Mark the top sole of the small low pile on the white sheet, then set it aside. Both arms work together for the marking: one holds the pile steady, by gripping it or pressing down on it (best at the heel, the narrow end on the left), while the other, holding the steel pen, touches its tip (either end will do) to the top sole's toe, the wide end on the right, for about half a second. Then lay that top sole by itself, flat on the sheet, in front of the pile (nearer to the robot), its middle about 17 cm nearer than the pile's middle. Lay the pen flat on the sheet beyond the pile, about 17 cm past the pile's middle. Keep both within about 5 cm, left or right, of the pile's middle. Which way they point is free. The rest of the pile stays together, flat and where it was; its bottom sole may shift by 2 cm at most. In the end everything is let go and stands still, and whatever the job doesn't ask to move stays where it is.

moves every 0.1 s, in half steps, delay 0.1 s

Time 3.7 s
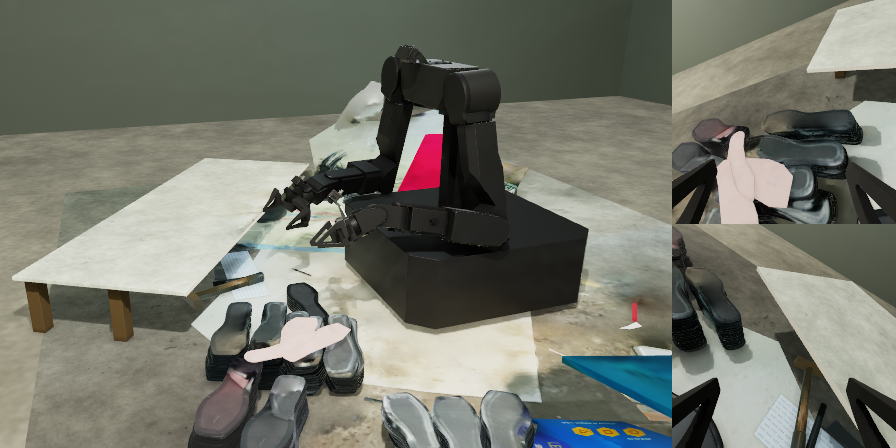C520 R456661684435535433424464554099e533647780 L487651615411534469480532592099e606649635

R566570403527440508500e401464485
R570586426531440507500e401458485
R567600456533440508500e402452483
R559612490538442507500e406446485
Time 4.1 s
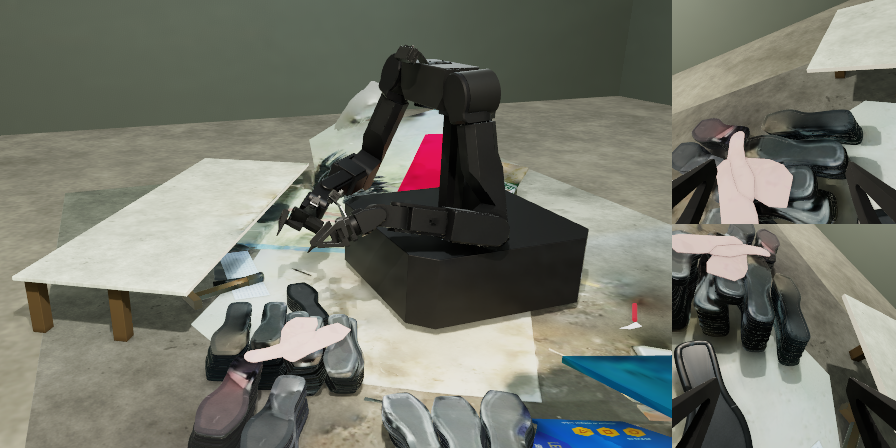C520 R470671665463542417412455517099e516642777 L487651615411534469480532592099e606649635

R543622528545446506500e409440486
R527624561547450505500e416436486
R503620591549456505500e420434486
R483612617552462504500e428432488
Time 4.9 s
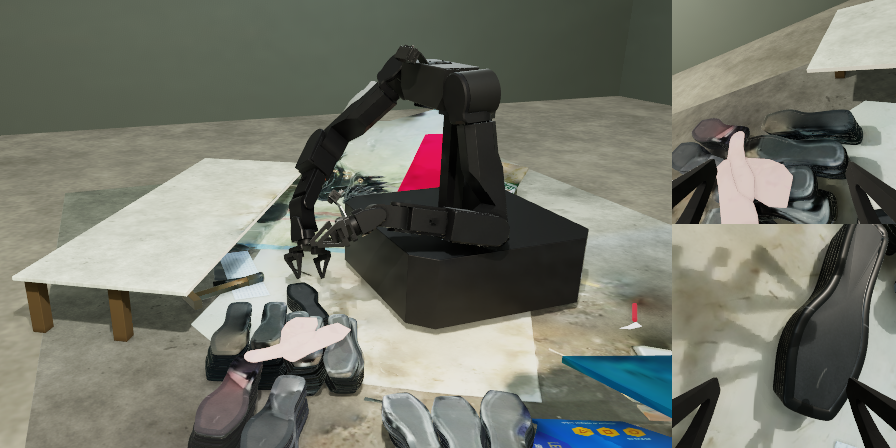C520 R480712693515585449430473434099e485617771 L487651615411534469480532592099e606649635

R426528656544488503500e463444497
R425514641537494505500e469450497
R429504625532496505500e475458499
R442496605528498504500e481466499
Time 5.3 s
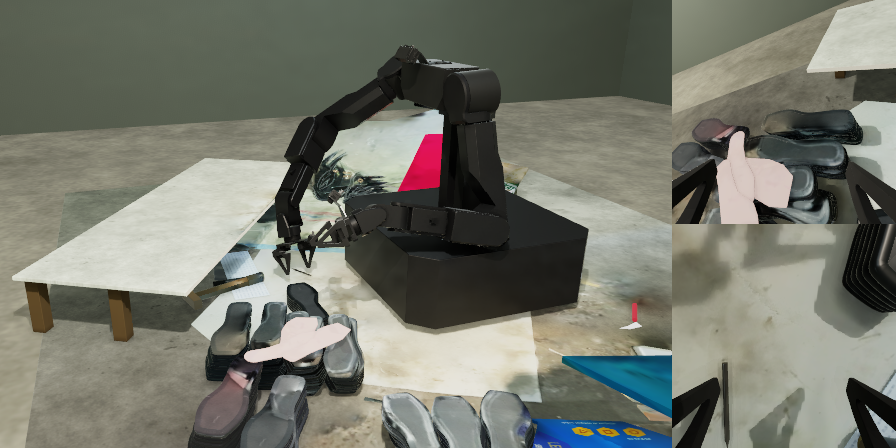C520 R469717721518595475437492423099e478607770 L487651615411534469480532592099e606649635

R453494576520500503500e487476500
R469494544512502502500e492484499
R479496522507502505500e496492500
R490498511
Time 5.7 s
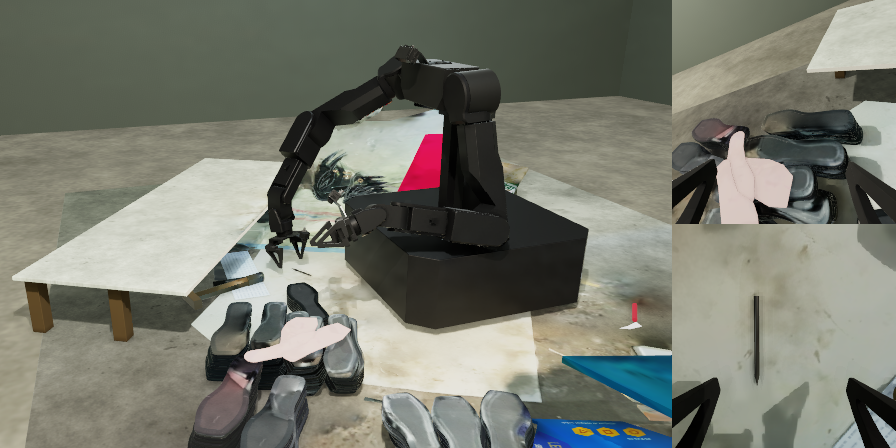C520 R463716733518597486438500422099e476603769 L487651615411534469480532592099e606649635

R492496505
R492496504
R492496504
R492496504
R495496502
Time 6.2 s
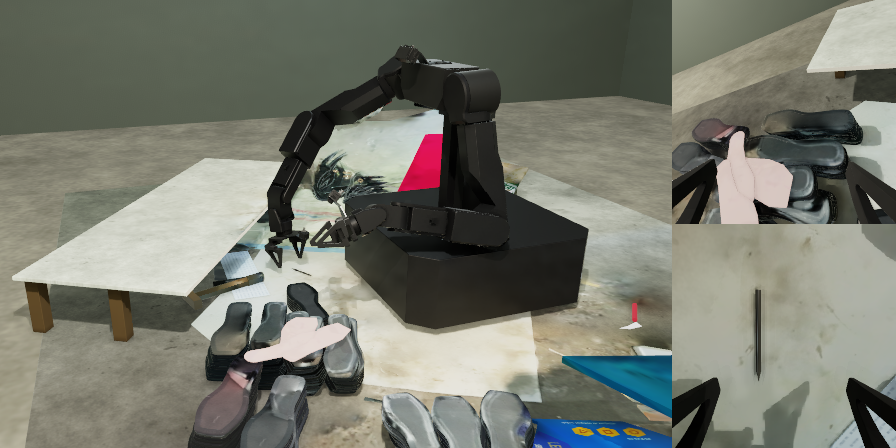C520 R462716734517598487437501422099e476603769 L487651615411534469480532592099e606649635

hold
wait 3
L496502505500502500500e497500497
L483506524503508499500e486500491
L464514551504518495500e472498483
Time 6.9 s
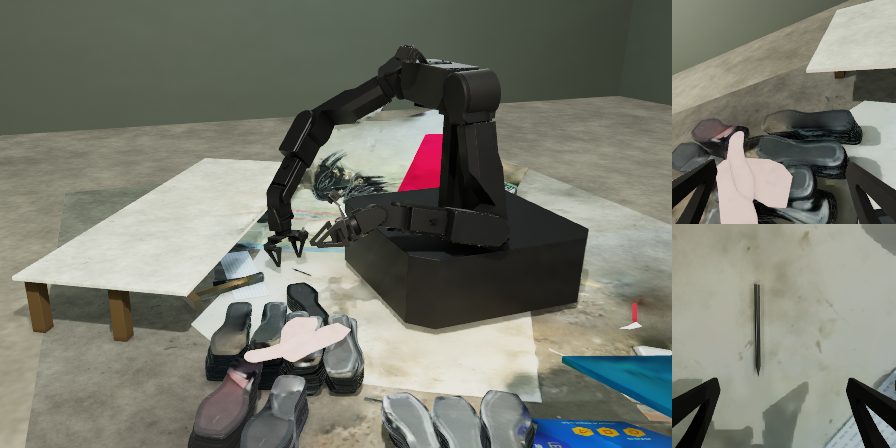C520 R461716735516598487437501422099e476602770 L487651615411534469480532592099e606649635

L445520576507530492500e453498472
L432522592506536489500e437494462
L433530607503542486500e427488456
L439540625502548482500e420482451
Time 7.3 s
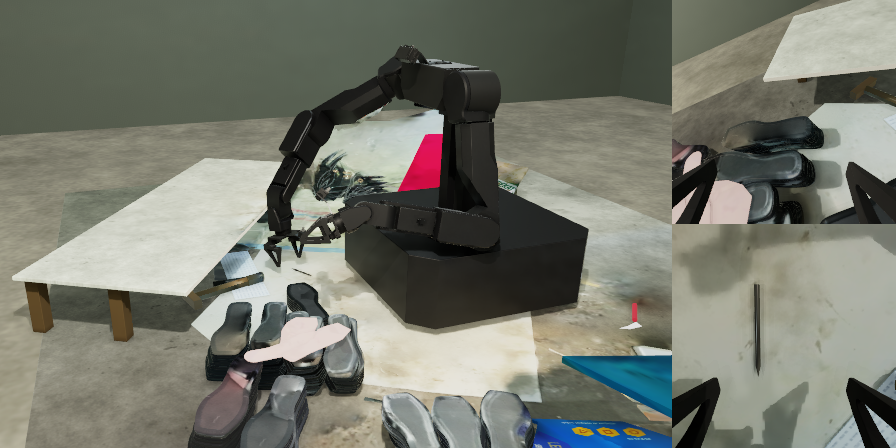C520 R461716735516598487437501422099e476602770 L476654633408539491502528596099e596648630

L453552628499552478500e412476449
L467560624494554475500e407468447
L483570611488552470500e403460445
L500578594482552468500e402452447
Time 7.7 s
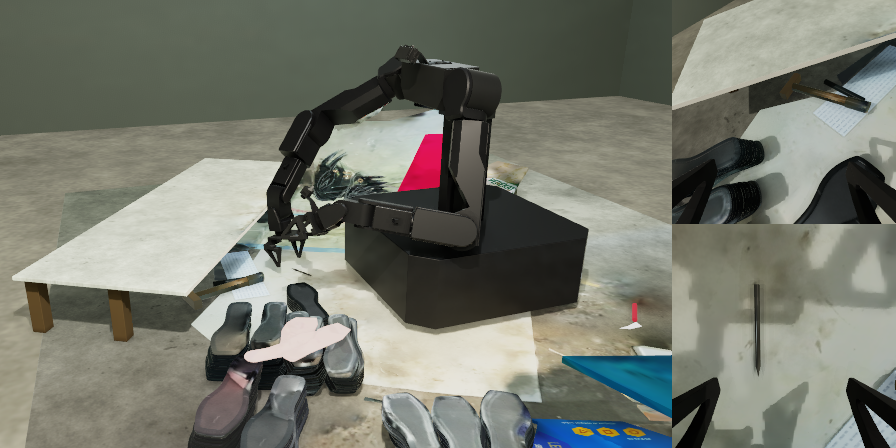C520 R461716735516598487437501422099e476602770 L468662658416550521537524590099e582644622

L515586569479552465500e403444450
L529596536473546463500e409438452
L537598499467540462500e415432454
L544596467465536462500e422428457
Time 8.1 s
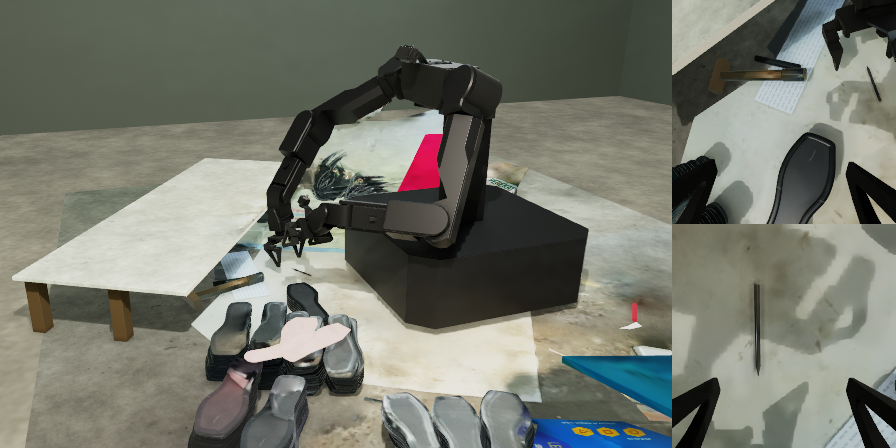C520 R461716735516598487437501422099e476602770 L472678677445573541575520563099e561633612

L543588435464530464500e429426461
L540578408462522465500e437426464
L536564390463516467500e445428469
L533550382466514471500e455432473
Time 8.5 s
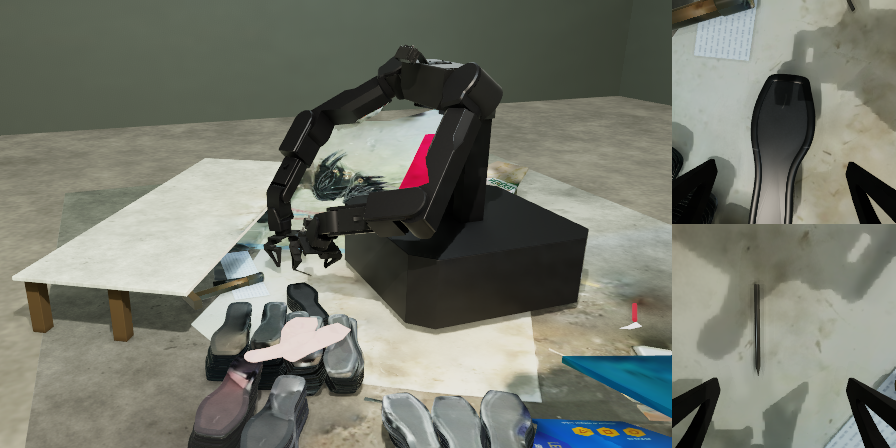C520 R461716735516598487437501422099e476602770 L482694668475591532591511541099e547620605

L527538380467508475500e461440477
L520526386470502478500e471446481
L517514402476502483500e478456485
L511508423483500487500e485466488
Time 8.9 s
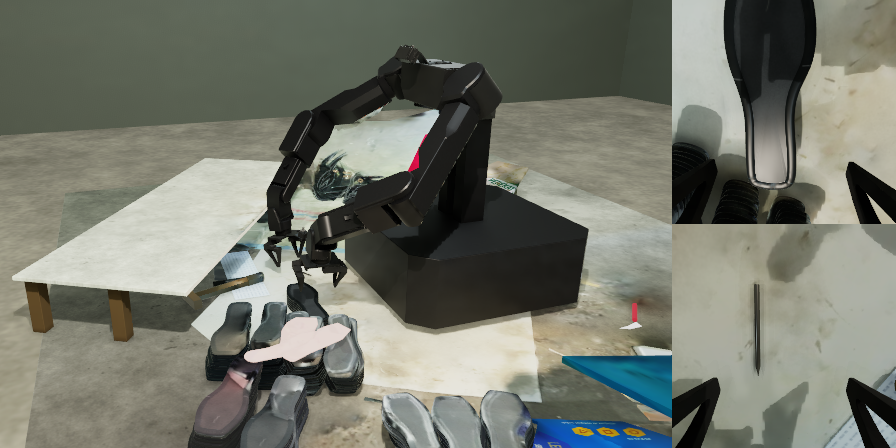C520 R461716735516598487437501422099e476602770 L488700649493599515595502533099e540609602

L505502444489498494500e493478491
L501502468494498498500e498488495
L500500483
L498500489
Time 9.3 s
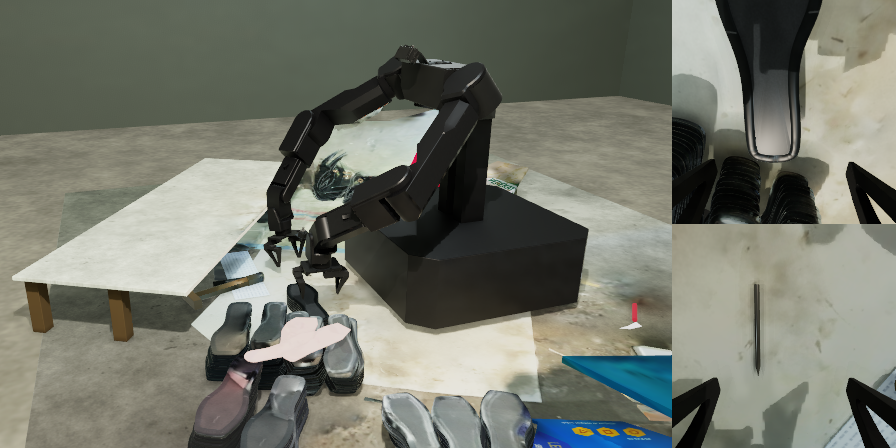C520 R461716735516598487437501422099e476602770 L490701642497600509595500532099e538605600

L495498490
L495498490
L495498490
L496498492
L498498495
L500500496
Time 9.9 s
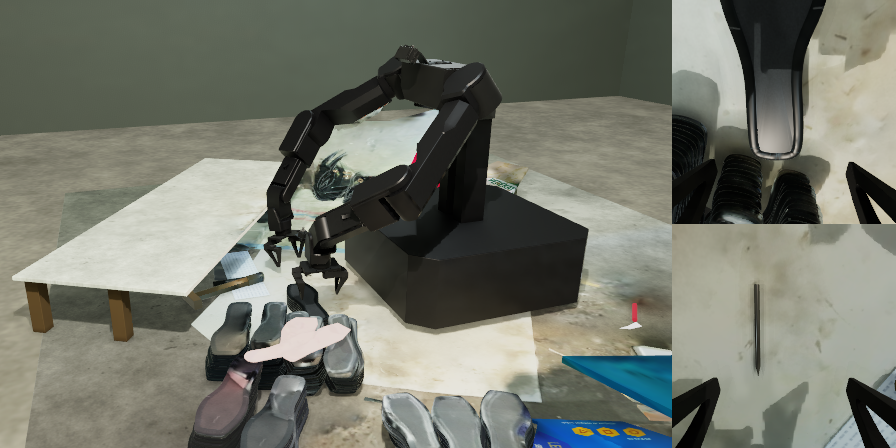C520 R461716735516598487437501422099e476602770 L489701641497600509595500533099e538605600

L500500496
hold
hold
hold
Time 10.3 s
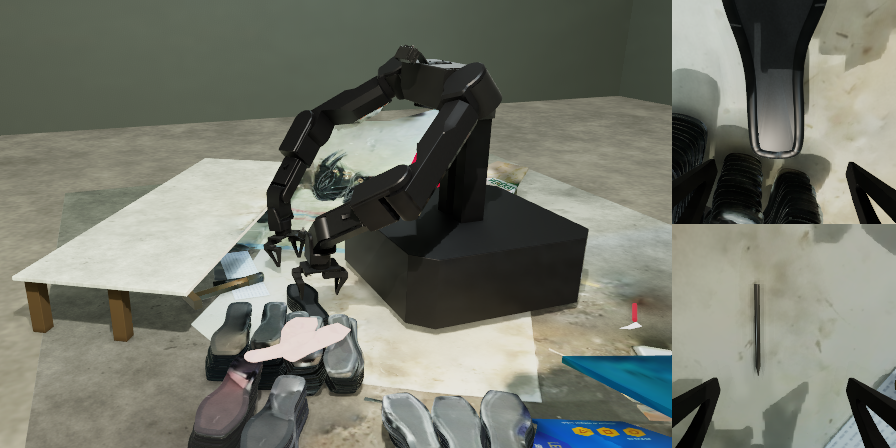C520 R461716735516598487437501422099e476602770 L489701641497600508594500533099e538605600

hold
hold
R516512510498502499460 L498514499500502500460
R532522518498504499460 L496528499500502500460
R533520521501502498464 L496526499496502499460
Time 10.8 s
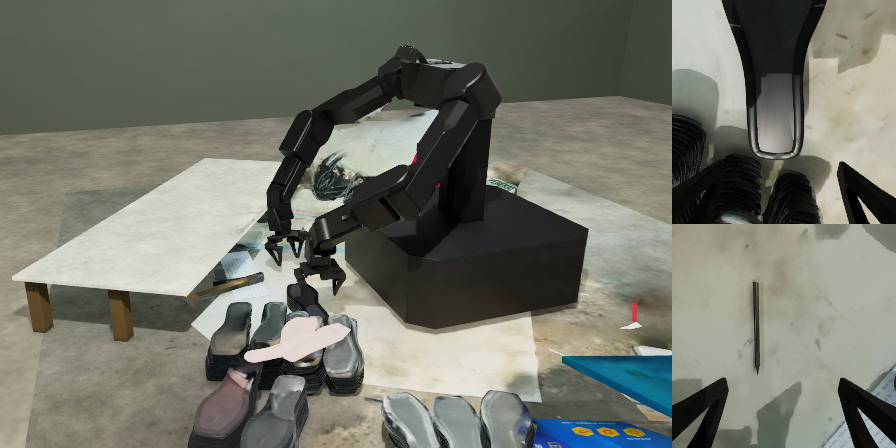C520 R461716735515598487436499423076e476602770 L489702640497600509594500533076e538605601

R539532514500500494464 L496526511498504499460
R533536502500500496478 L496526518500506500460
R525538507501500498490 L498528512498504499467
R519532505 L501524509498504499487
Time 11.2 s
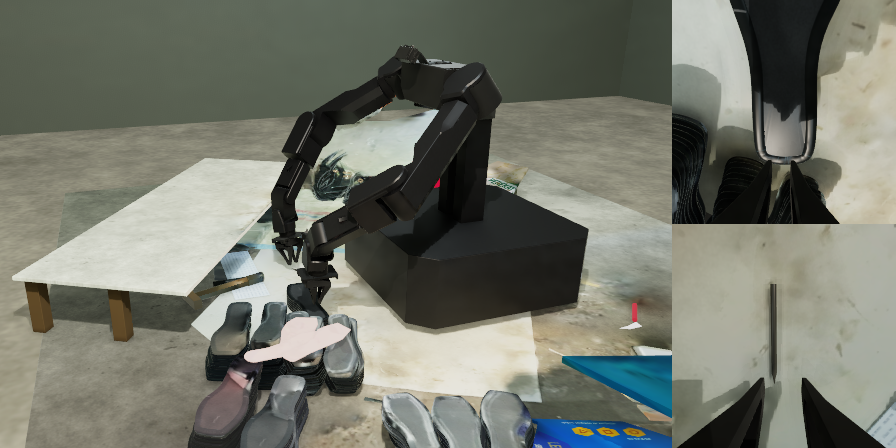C520 R465719738516598486435499424028e477604773 L487705638497600508595501532007e536606603

R511526504 L504524512
R506522502 L506526513
R506522502 L505528515
R509520503 L507524515501506498500
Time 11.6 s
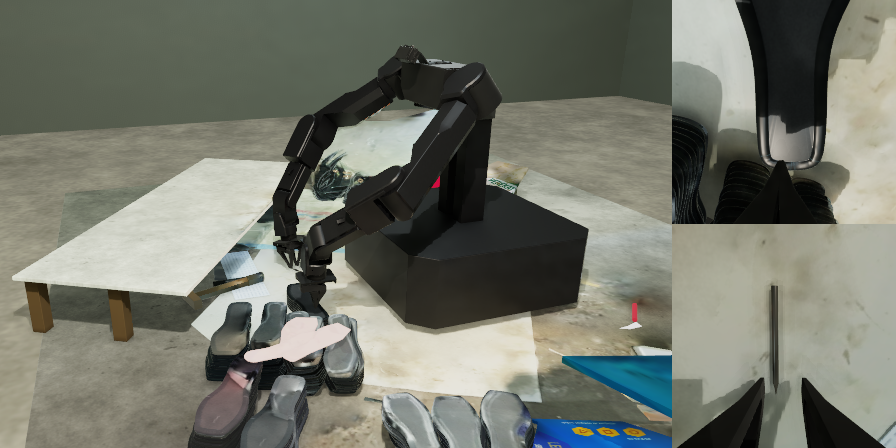C520 R465722738515598485435499424028e478606772 L486708638496600508595501532000e534607605

R511518504 L507524515
R509514503 L506524513
R511514504 L508522514
R511514504 L509516516
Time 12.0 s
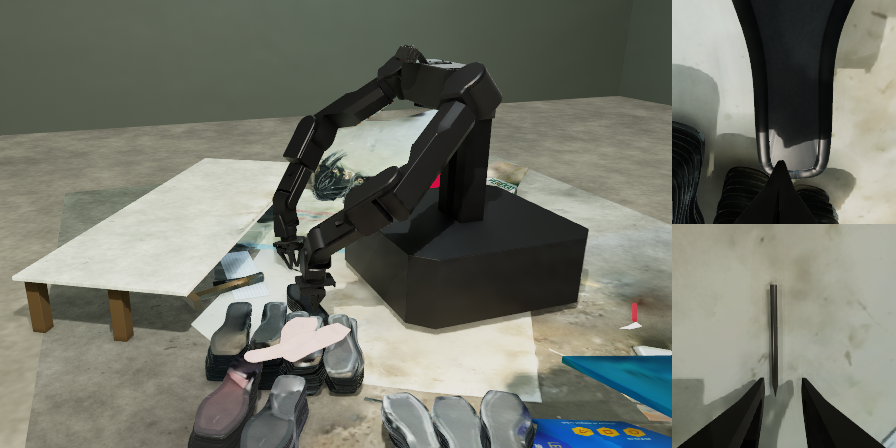C520 R465723738515598485435499424028e478607771 L486711637496600508595501531000e533608607

R511514504 L509512516
R510510502 L506510517
R504504501 L506510517
L506510517
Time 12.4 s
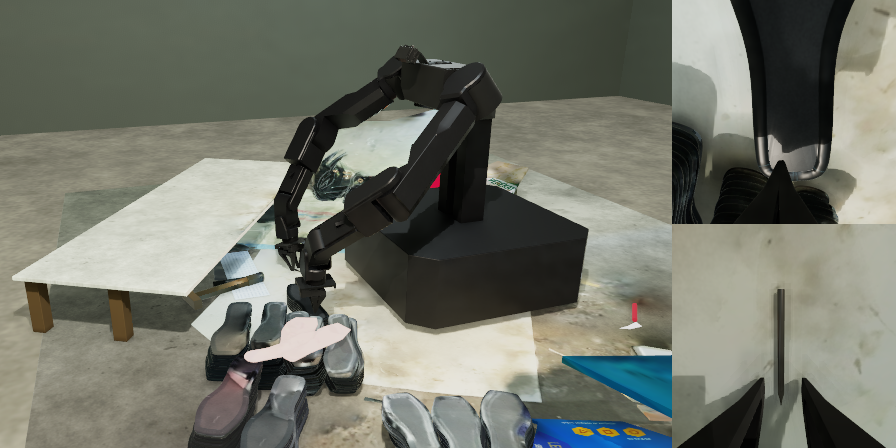C520 R467724738516598486435500424028e479608770 L486711637497600508595501531000e533608607

L507508515
L504504506
hold
hold
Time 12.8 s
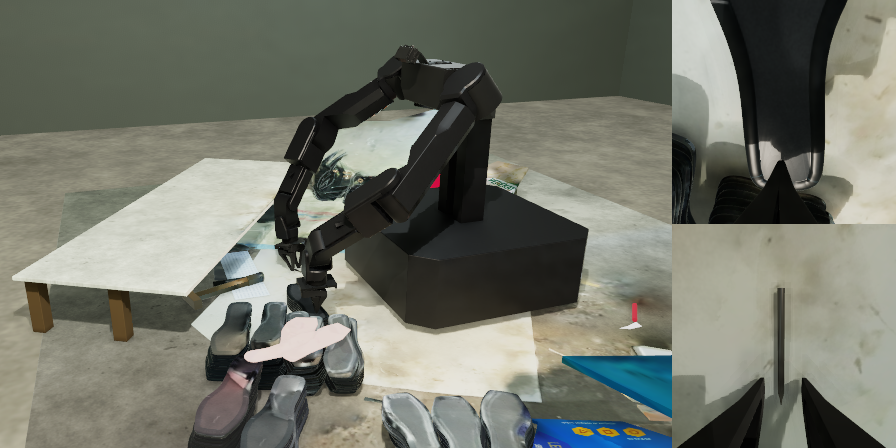C520 R466724738516598487435500424028e479608770 L487713639497600508595500530000e533609609

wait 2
R502506501 L500502500
R502508501 L499506502
R504512500 L499508502
R505510498 L501510503
R503510497 L502510501
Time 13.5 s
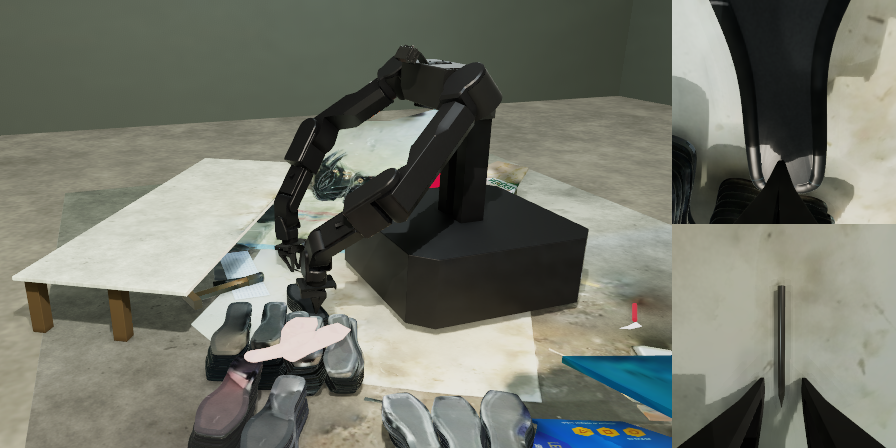C520 R466725739516598487435500424028e479609770 L486713640497600508596500530000e533609609

R505508498500500500471 L501512498
R505506498500500500471 L501512498
R508506496500500500482 L501508498
R508506496 L503508499
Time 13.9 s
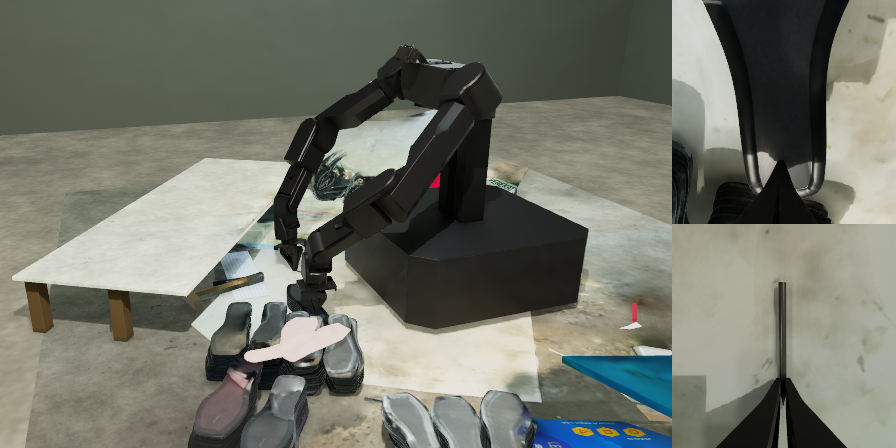C520 R466725739516598486435500424004e479609769 L487714640497600509596500529000e532610610

R508506495 L502508501
R508506495 L503508499
R508506495 L503508499
R508504496 L501504498
R508504496 L503502499
R508502496 L503500499
R508502496 L502498501
R508500496 L502496501
R508500496 L501496498e498504506
R508498496 L500496500e498504506
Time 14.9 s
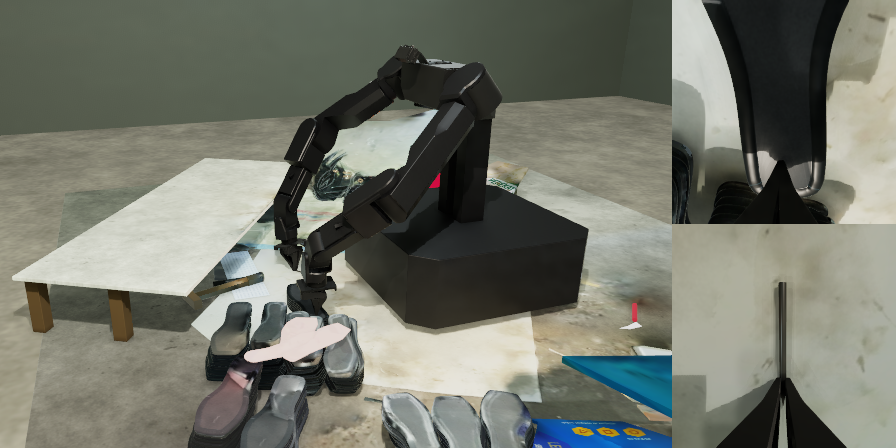C520 R466725739516598486435500424004e479609769 L487714640497600508596500529000e532610610

R504496500 L499496502e497504508
R504492500e501506496 L499494502e497504508
R506492496e502506494 L499494502e497504508
R505492498e502506494 L499494502e497504508
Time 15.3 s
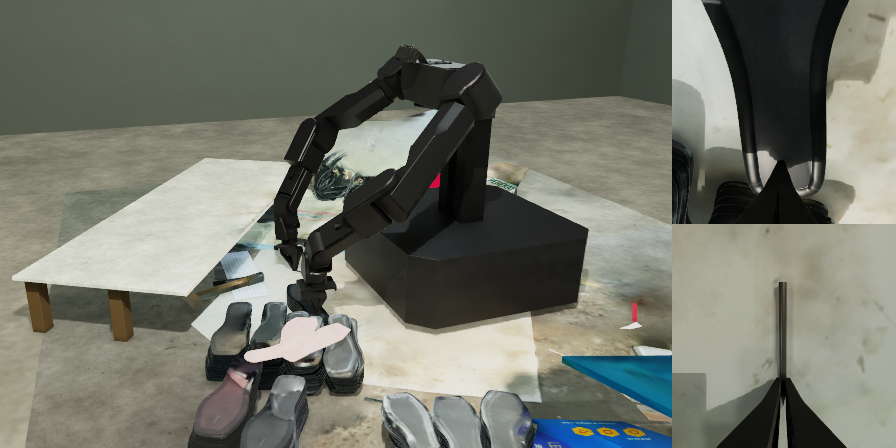C520 R466725739515598487435500424004e479609769 L487714640497600508596500529000e532610610

R507494498e505508493 L499494502e497504508
R506494496e505508493 L501498503e497506509
R506496496e505510493 Le497506509
R506496496e505508493 L501502496e497506509
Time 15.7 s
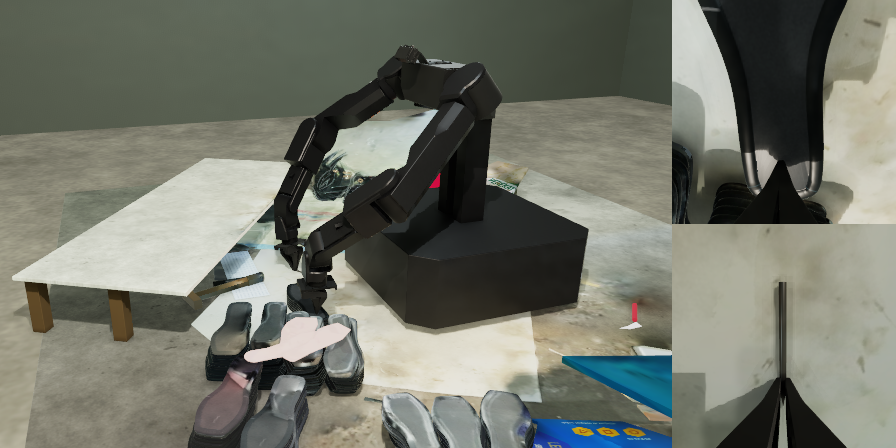C520 R466725739515598487435500424004e479609769 L487714641497600509596500529000e532610610

R503496497e505508493 L499504497e497506509
R503500499e505510493 L499506497e497506509
R500504500e505512491 L499506497
R499504497e503510491 L497506497
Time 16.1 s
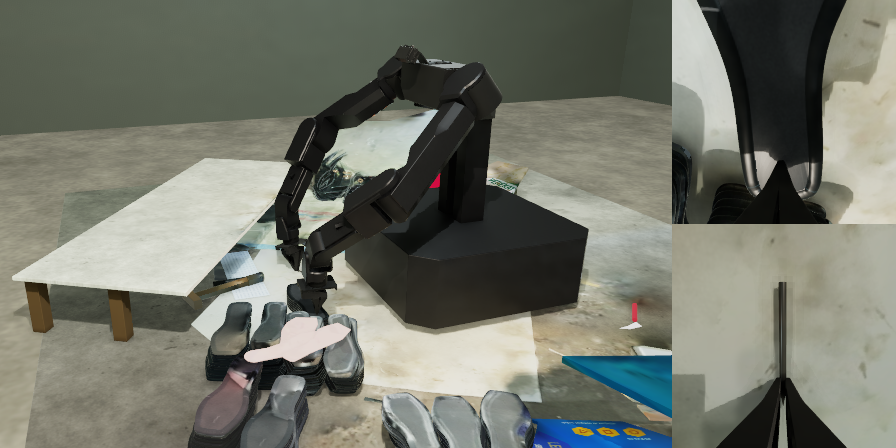C520 R467725738516598486436500424004e479609770 L487714641497600509596500529000e532610610

R494504498e503508491 L498508495
R494504498 L498508493
R496506499 L499510491
R497508501 L499510491
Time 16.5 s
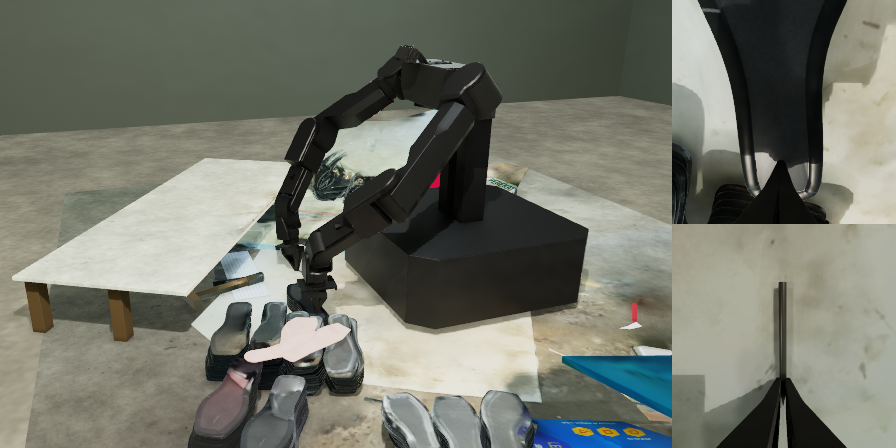C520 R467725738516598486436500424004e479609770 L487714641497599510596500529000e532610610

R497510501 L499510491
R498512499 L499510491
R498512499 L499508491
R499512497 L499508491
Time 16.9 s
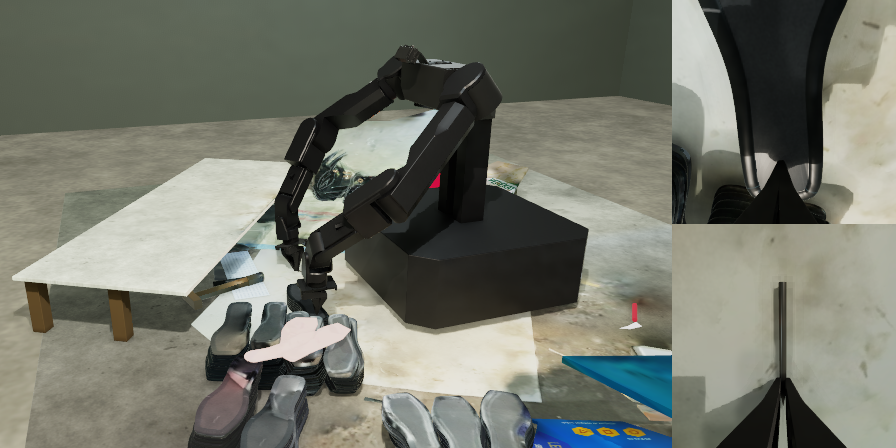C520 R467725739517598486435500424004e479609770 L487714641497599510596500529000e532610610

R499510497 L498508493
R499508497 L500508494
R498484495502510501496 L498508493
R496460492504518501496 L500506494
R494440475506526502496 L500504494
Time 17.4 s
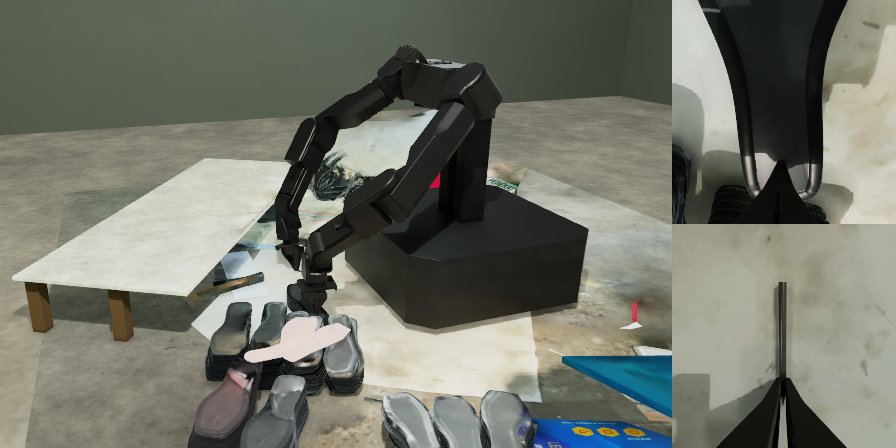C520 R468725739516598488432502427004e479608771 L487714641497599510596500529000e532610610

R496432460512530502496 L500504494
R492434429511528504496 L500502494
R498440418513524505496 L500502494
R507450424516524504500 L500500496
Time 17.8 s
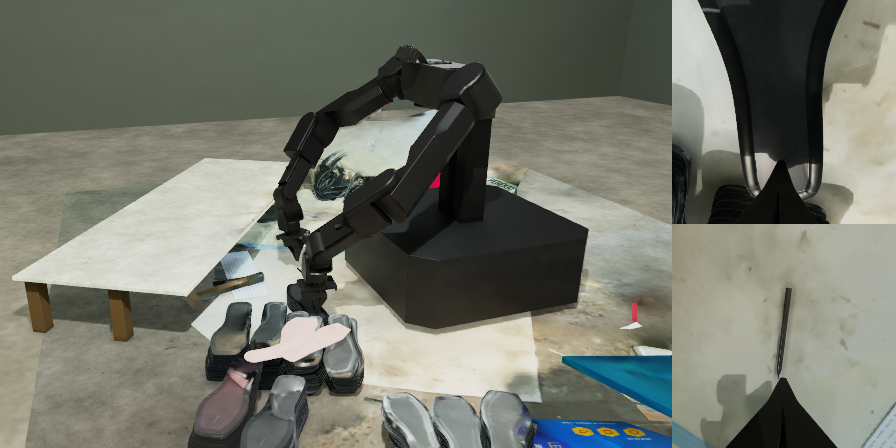C520 R468714736512599499417509445000e479605776 L487714641497599510596500529000e532610610

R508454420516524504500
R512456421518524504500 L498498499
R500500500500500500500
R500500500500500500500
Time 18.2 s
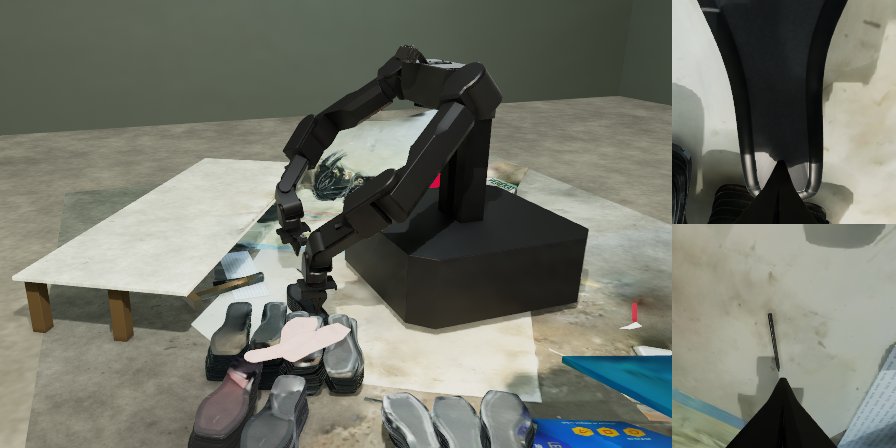C520 R469706724510599508410513459000e478606773 L487714641497600509596500529000e532610610

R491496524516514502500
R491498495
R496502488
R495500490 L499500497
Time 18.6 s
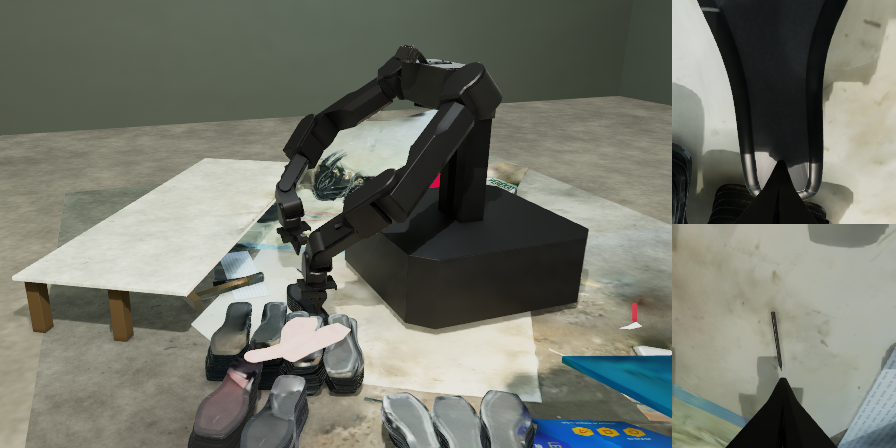C520 R469705726511599512409515462000e478606774 L487714641497600509596500529000e532610610

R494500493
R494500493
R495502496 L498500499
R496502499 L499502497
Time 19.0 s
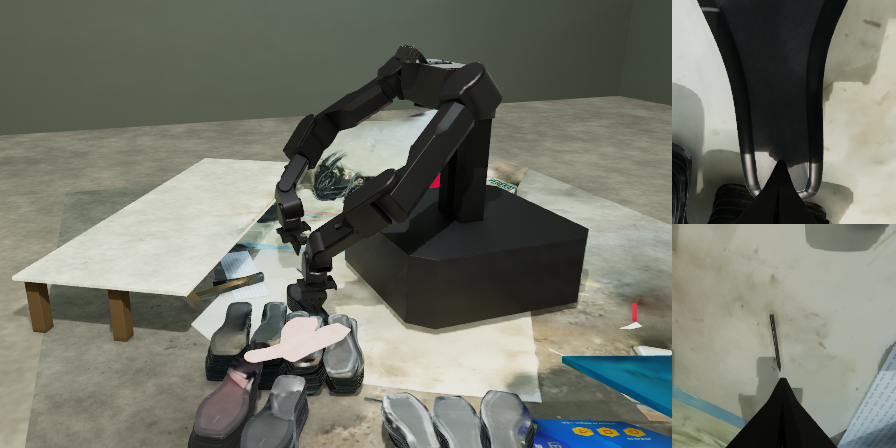C520 R469705725511599512409514462000e478606773 L487714641497600509596500529000e532610610

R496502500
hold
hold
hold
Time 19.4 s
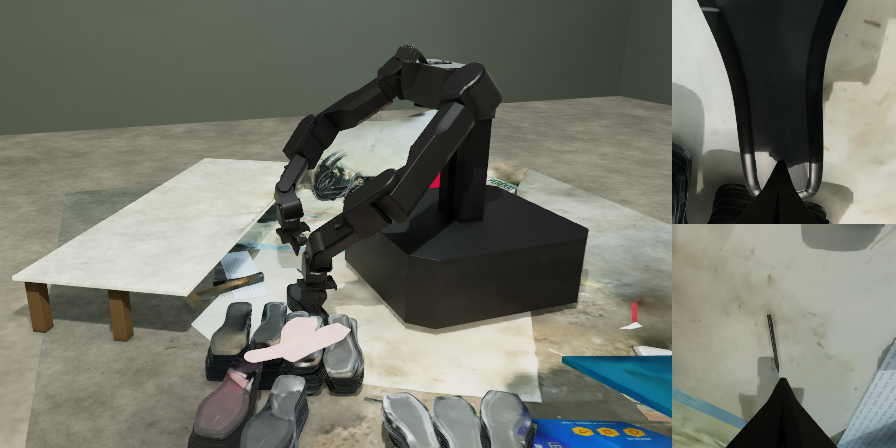C520 R469706725510599512408514462000e478606773 L487714641497600509596500529000e532610610

hold
R500512511491498501514
R501524520483496500508
R511540540479494499516
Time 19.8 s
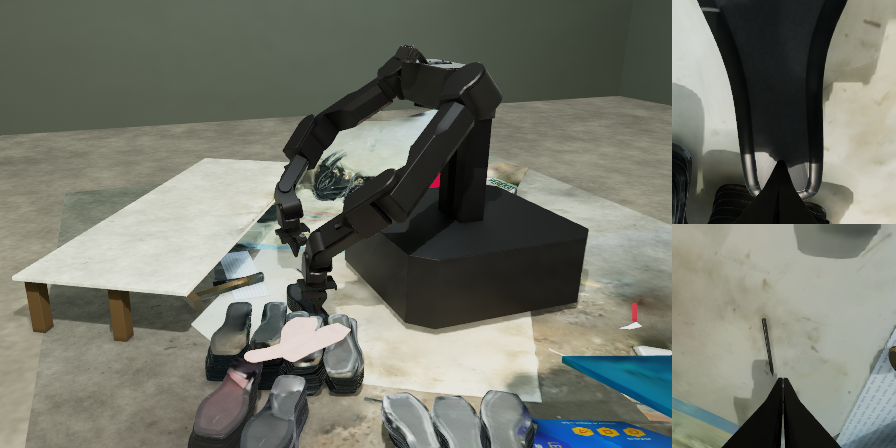C520 R468707724509599506409511459004e479606774 L487714641497600509596500529000e532610610

R511554562477494498509
R513538552489498496507
R511534551492498497513
R507532534484496498512 L499500497
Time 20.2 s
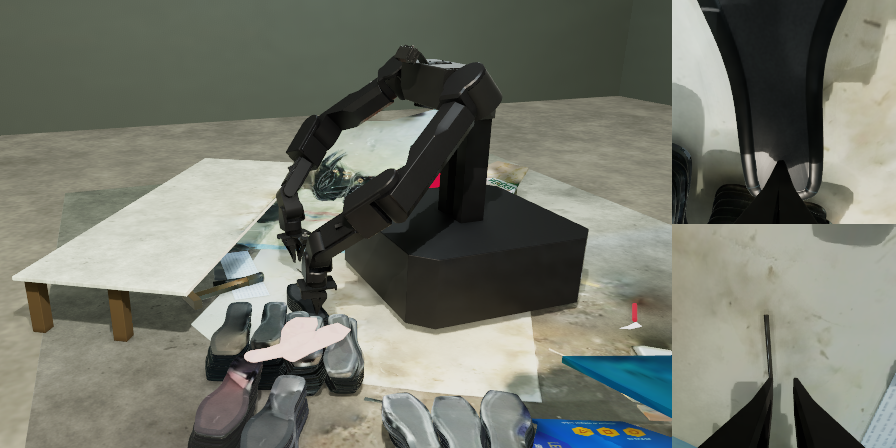C520 R468714729509599491411504454018e481608779 L487714641497600509596500529000e532610610

R509536546487498500507
R511530551498500499500
R510526538501500498500
R506524519 L499500497
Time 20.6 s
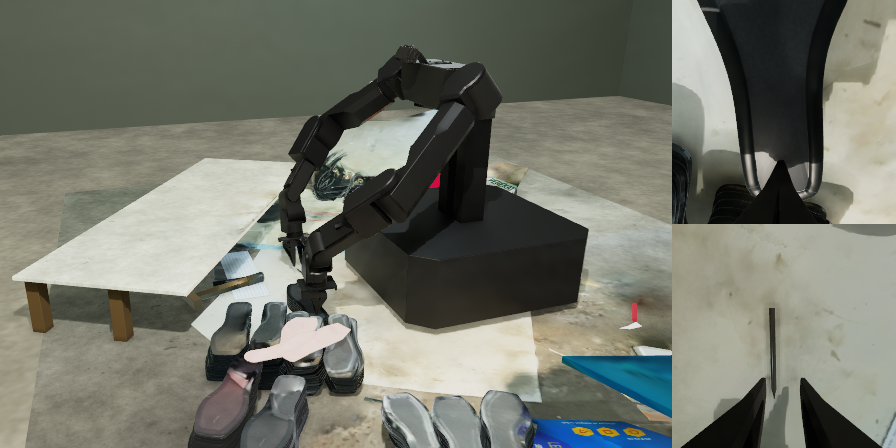C520 R469718733509598482412500452026e482609781 L487714641497600509596500529000e532610610

R504526518 L499498497
R512526513501500496500
R514524507499498497500
R509518510
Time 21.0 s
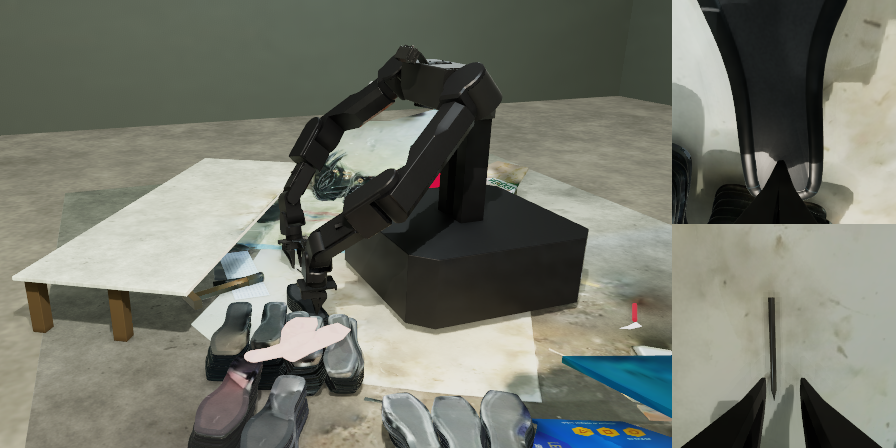C520 R468722735509598481412499453026e483610780 L487714641497600509596500529000e532610610

R510518512
R510520508
R511518506
R512512507
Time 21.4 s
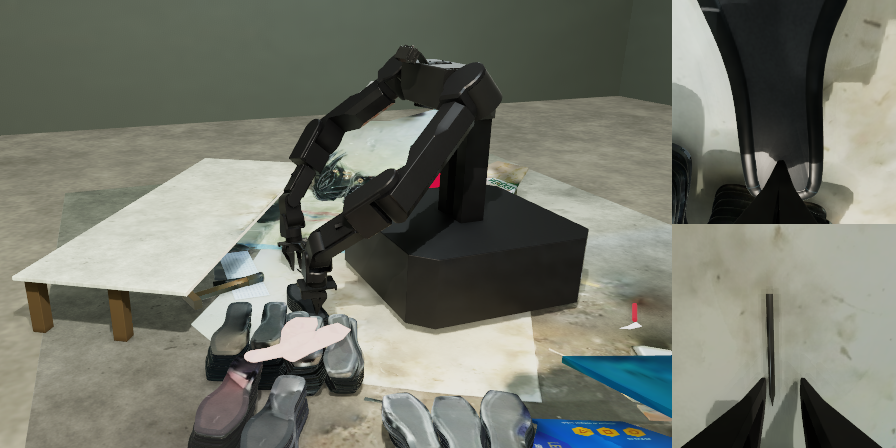C520 R468724735509598481412499453026e483611779 L487714641497600509596500529000e532610610

R511508510 L501498498
R509506510
R511506510
R509506510 L501496498
R508506507
R504502506
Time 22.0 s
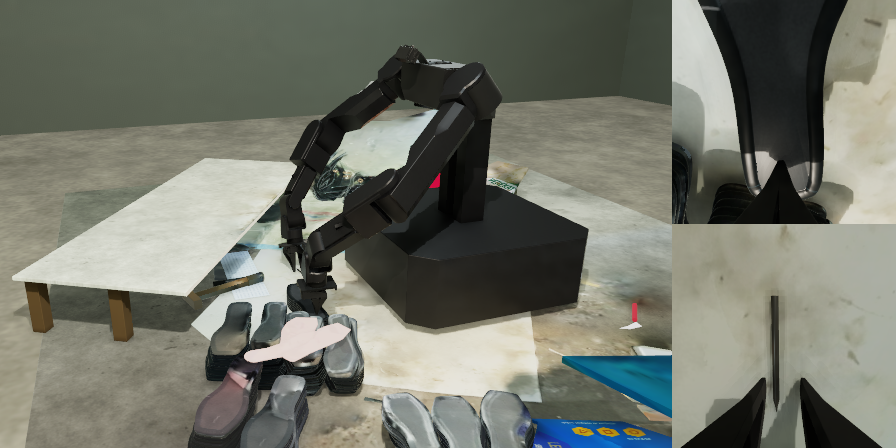C520 R469725736510598481412499452026e483612778 L487714640497600509596500529000e532610610

R500500504
hold
hold
R502502501
R504506501 L501500503
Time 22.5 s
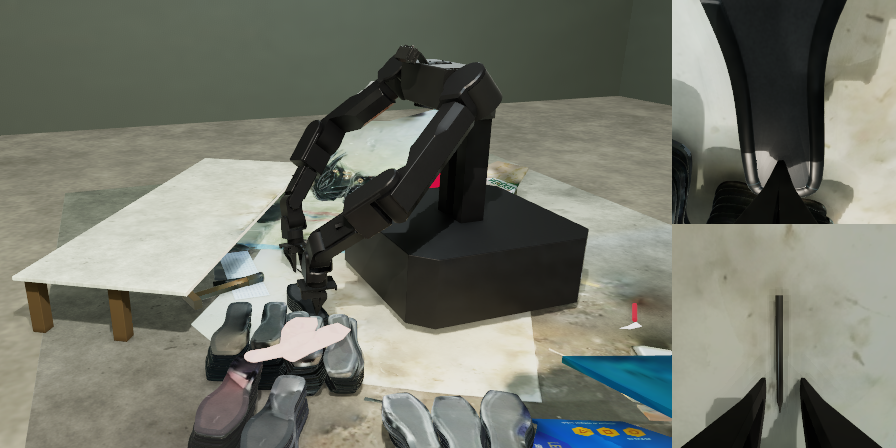C520 R469725736510598481412500452026e484612778 L487714640497600508596500529000e532610610

R504508500 L500502506
R503510503 L500502506
R503510503 L498502506
R503510503 L498504506
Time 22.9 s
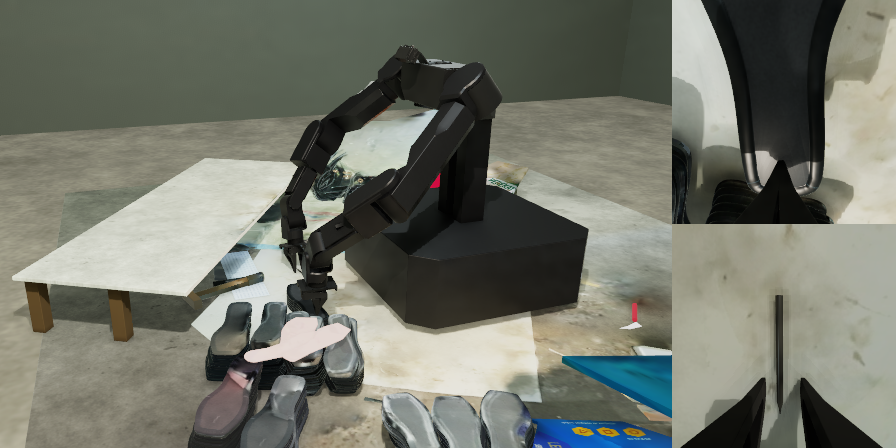C520 R469725736510598481412499452026e484612778 L487714639497600508596500529000e533610610

R504508501503500499473 L498504506
R503504503502500501473 L496504505
R500500500501500503484 L497504503
R498500495e502506494 L497506501
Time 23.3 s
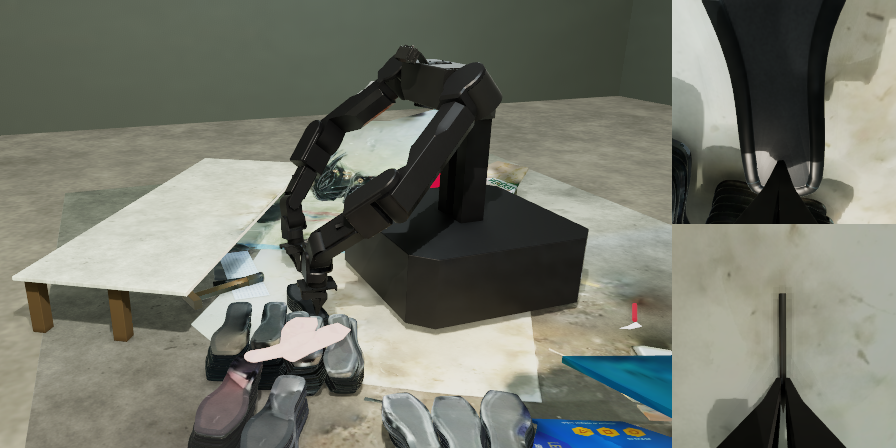C520 R470725737511598482412501452004e484612778 L487714639497600508596500529000e533610610

R501498492 L497506501
R500498496 L497506501
R500498494 L497506501
R500496494 L497506501
